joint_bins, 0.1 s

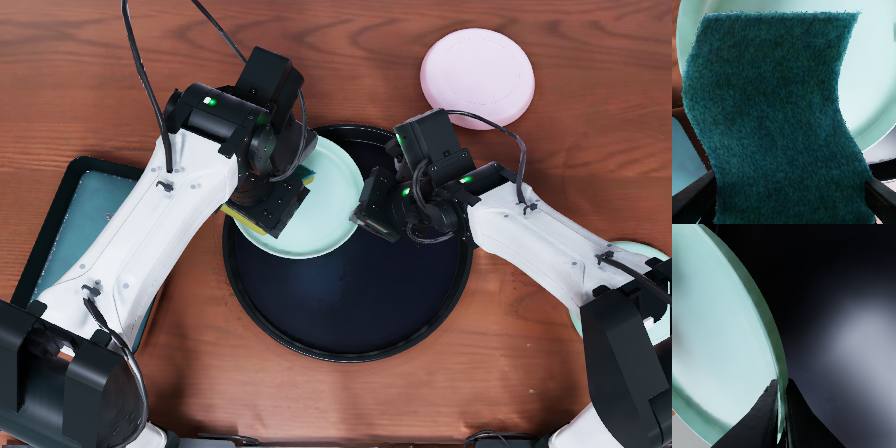R joints 28 102 61 -23 -25 51, 322 -4 83, 16 57 -81, -25 -77 -59, 5. L joints -20 98 84 -70 0 10, 307 120 164, 11 -4 -99, -54 -84 -3, 62. Camera 24 38 890, 33 -1 -94, 1 -100 2

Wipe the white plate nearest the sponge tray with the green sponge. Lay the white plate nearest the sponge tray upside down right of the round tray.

128 128 128 128 128 128 0 129 131 125 131 128 135 57
